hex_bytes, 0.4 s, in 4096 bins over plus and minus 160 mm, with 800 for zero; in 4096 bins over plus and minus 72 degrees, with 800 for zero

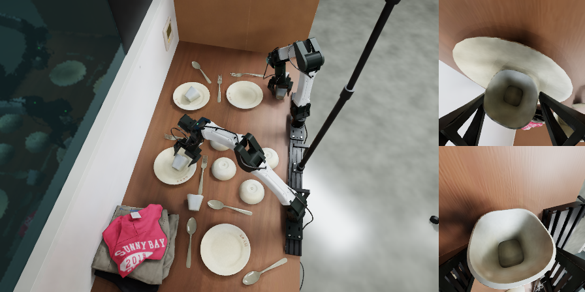R 341 1225 1100, 17 97 -16, 93 -21 -31, 83. L -172 1203 668, -49 82 -29, 81 31 -50, 83. Camera 1252, 0 85 53, 100 0 0

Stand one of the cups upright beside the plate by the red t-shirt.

8038048007FD8028002218027E68017FC7FF7FF239
